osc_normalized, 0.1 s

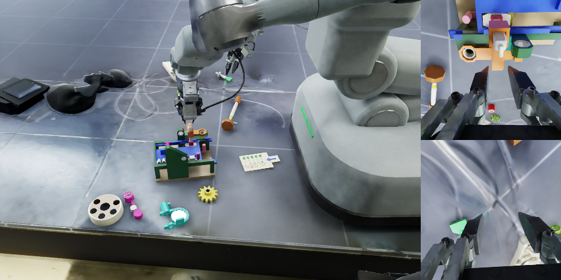R 252 -528 89, 26 15 -95, 65 70 29, 47. L 429 -85 143, 4 -25 -97, 99 13 0, 24. Camera 368 863 873, -1 -76 -65, -100 2 0

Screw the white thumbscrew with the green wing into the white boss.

[-0.009, -0.086, -0.031, -0.061, 0.020, 0.036, 0.06, 0.000, 0.000, 0.000, 0.000, 0.000, 0.000, 0.53]
